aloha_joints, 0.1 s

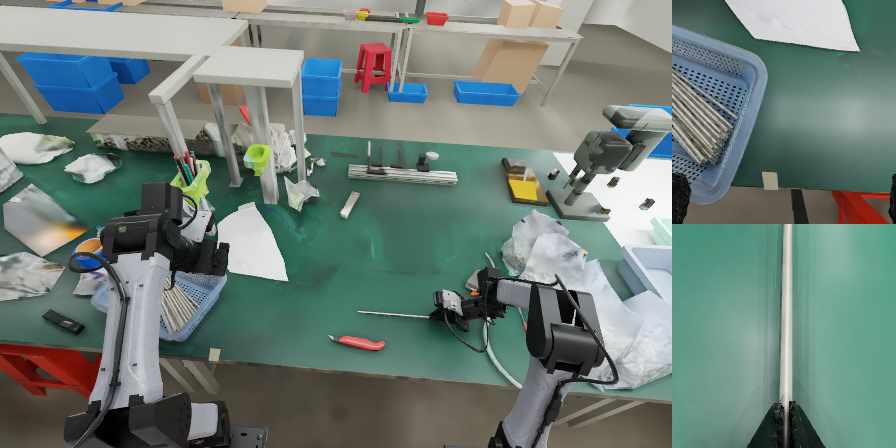R joints -6 117 66 -38 -47 -99, 358 -222 23, 10 73 -68, 99 -1 13, 6. L joints 13 77 100 -84 5 11, 277 364 320, 48 3 -88, 2 -100 -2, 94. Camera -117 62 877, 70 3 -72, 8 -100 3
[0.233, 1.348, 1.738, -1.462, 0.092, 0.190, 1.00, -0.102, 2.045, 1.159, -0.663, -0.827, -1.721, 0.06]

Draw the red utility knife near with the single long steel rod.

[0.233, 1.348, 1.738, -1.462, 0.092, 0.190, 1.00, -0.093, 2.102, 1.170, -0.755, -0.846, -1.724, 0.00]
